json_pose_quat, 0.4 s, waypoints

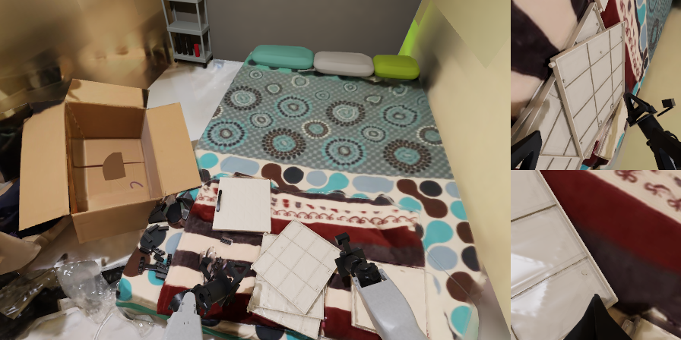R 534 -286 71, 66 1 -76, 26 -94 21, 0. L 441 87 143, 53 -69 -49, 30 -39 87, 89. Base. Camera 159 63 986, 66 -3 -75, -3 -100 1
{"right": {"position": [0.534, -0.286, 0.071], "rotation": [0.055, 0.923, 0.162, 0.345], "gripper": 0.000}, "left": {"position": [0.441, 0.087, 0.143], "rotation": [0.478, 0.819, 0.277, 0.160], "gripper": 0.089}, "base": [0.000, 0.000, 0.000]}

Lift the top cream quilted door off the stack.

{"right": {"position": [0.539, -0.287, 0.053], "rotation": [0.058, 0.920, 0.160, 0.352]}}
